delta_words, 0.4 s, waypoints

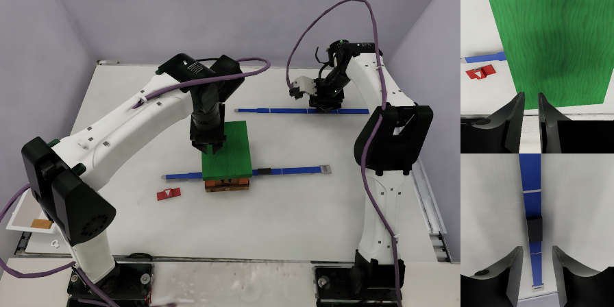R 321 657 521, -9 98 18, 1 -18 98, 35. L -54 540 293, 1 98 20, 100 0 -4, 14. Camera 706, -1 89 45, 100 1 0

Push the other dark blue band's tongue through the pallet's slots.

R left 5 down 26 away 3 tipnear 1 open 1
